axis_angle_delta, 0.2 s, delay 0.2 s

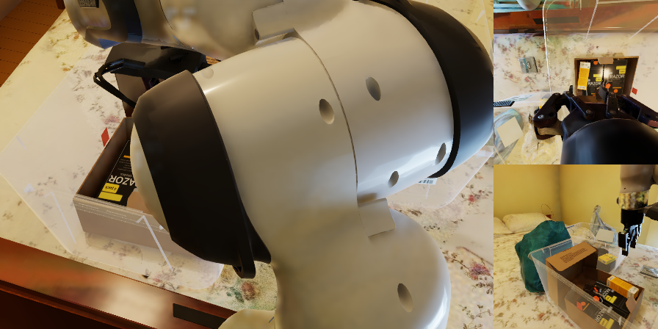R 370 320 308, -4 -14 -99, -5 99 -14, 66. Camera -208 9 936, 62 23 -75, 36 -93 0

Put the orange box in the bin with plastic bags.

position: -1.7 1.1 -6.2; rotation: 0.37 0.46 -0.81 2.8; gripper: 6.6
